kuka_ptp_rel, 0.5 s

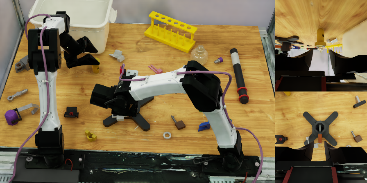R joints 77 115 86 -52 44 78, 185 65 88, 71 -6 -70, -10 -100 -2, 36. L joints 2 126 100 -60 30 -99, 449 211 86, 8 -49 -87, 98 19 -1, 62. Camera -668 0 1199, 64 2 -77, 3 -100 0

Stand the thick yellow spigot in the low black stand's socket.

R: PTP_REL {A1 -0.62, A2 0.61, A3 -1.94, A4 3.20, A5 -0.38, A6 -0.86}
R: GRIP(35.7)
L: PTP_REL {A1 -0.13, A2 0.37, A3 -0.72, A4 1.18, A5 -0.01, A6 -0.16}
L: GRIP(61.6)
